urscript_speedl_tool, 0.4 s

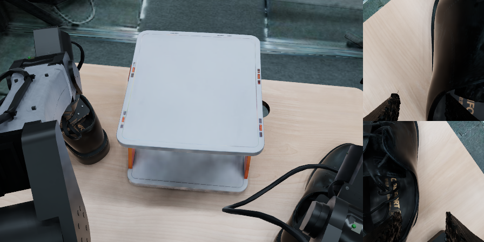R 242 578 145, 38 90 19, 69 -14 -71, 42. L -250 626 367, -37 91 19, 67 12 74, 42. Camera 707, 0 85 52, 100 0 0

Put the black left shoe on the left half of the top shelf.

speedl(in_tool([0.002, -0.001, 0.094, 0.00, 0.00, 0.00]), a=5) # right
rq_move(141) # right
speedl(in_tool([-0.001, 0.001, 0.021, 0.00, 0.01, 0.01]), a=5) # left
rq_move(255) # left
